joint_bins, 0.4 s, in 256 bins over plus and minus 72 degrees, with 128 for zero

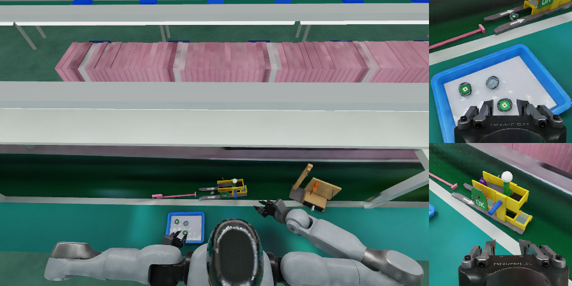R joints 22 0 -88 140 75 -29 12, 345 -169 186, 51 44 -74, 65 -76 0, 37. L joints 47 5 71 -137 -56 -10 -36, 216 241 53, 60 -26 -76, -40 -92 0, 38. Camera -81 37 1383, 57 3 -82, 2 -100 -2

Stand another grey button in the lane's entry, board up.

128 128 128 128 128 128 128 96 130 130 130 129 131 125 129 98
